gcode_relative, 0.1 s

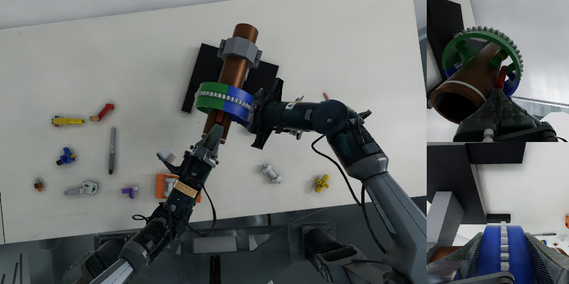R 380 -101 145, 21 56 -80, -94 35 -1, 56. L 332 -23 205, 85 -49 -17, 19 -1 98, 0. Camera 296 -17 696, 2 1 -100, -5 -100 -1

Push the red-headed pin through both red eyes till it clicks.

T1 G91 G1 X0.0 Y0.0 Z0.0 A0.0 B0.0 C0.0 S14.4
T2 G91 G1 X-0.6 Y0.3 Z0.0
